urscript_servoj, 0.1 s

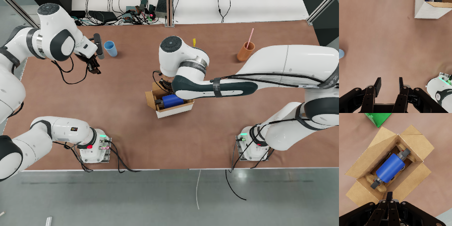R joints 48 3 20 -111 -1 114 101, 201 7 298, 0 0 -100, -52 -86 0, 0. L joints -8 -38 -11 -145 -6 109 61, 335 406 328, 1 -1 -100, -97 -26 -1, 43. Camera -151 9 1051, 30 1 -95, -1 -100 -1
servoj([0.8414, 0.0533, 0.3538, -1.9376, -0.0102, 1.9917, 1.7567]) # right
rq_move(254) # right
servoj([-0.1448, -0.6627, -0.1857, -2.5392, -0.1075, 1.8960, 1.0630]) # left
rq_move(133) # left

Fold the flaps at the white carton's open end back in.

servoj([0.8385, 0.0446, 0.3514, -1.9491, -0.0064, 1.9953, 1.7508]) # right
servoj([-0.1432, -0.6488, -0.1883, -2.5288, -0.1025, 1.8926, 1.0571]) # left
rq_move(132) # left
